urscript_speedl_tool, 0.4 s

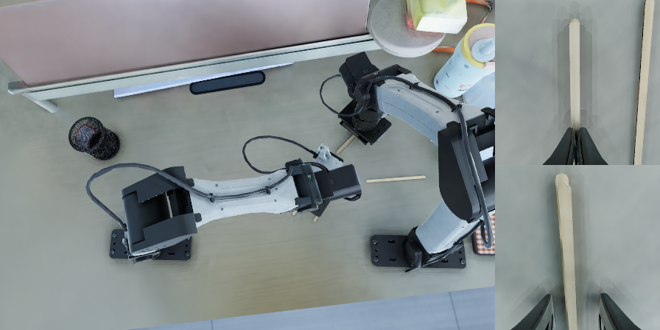R 192 845 283, 2 100 -3, 70 -3 -72, 32. L 66 829 139, 12 97 19, 83 1 -56, 4. Camera 860, -9 97 24, 100 10 0

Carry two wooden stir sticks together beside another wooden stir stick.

speedl(in_tool([0.001, -0.001, 0.003, 0.00, 0.00, 0.00]), a=5) # right
rq_move(170) # right
speedl(in_tool([-0.001, 0.028, 0.009, 0.01, 0.00, 0.01]), a=5) # left
rq_move(255) # left
